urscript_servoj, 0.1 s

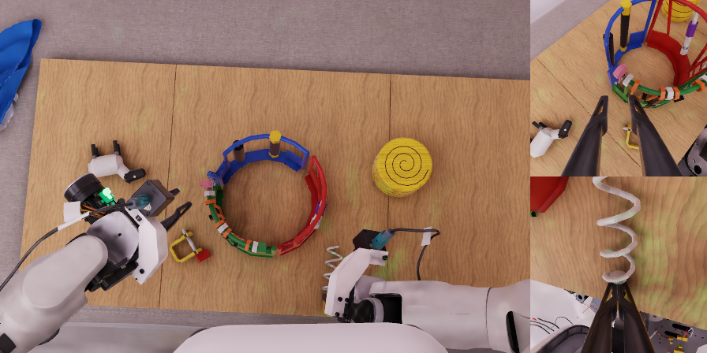R joints -48 -40 102 -15 131 -38 -13, 159 -64 29, 19 39 -90, -12 -90 -41, 4. L joints -35 65 -55 -25 -59 0 28, 271 127 169, 50 -58 -64, -76 -65 0, 19. Camera 141 26 1058, 18 0 -98, -3 -100 0
servoj([-0.8381, -0.6940, 1.7887, -0.2634, 2.2946, -0.6649, -0.2332]) # right
rq_move(234) # right
servoj([-0.6092, 1.1318, -0.9578, -0.4342, -1.0244, -0.0062, 0.4846]) # left
rq_move(140) # left

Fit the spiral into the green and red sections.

servoj([-0.8483, -0.7062, 1.7845, -0.2939, 2.3044, -0.6859, -0.2345]) # right
rq_move(255) # right
rq_move(141) # left
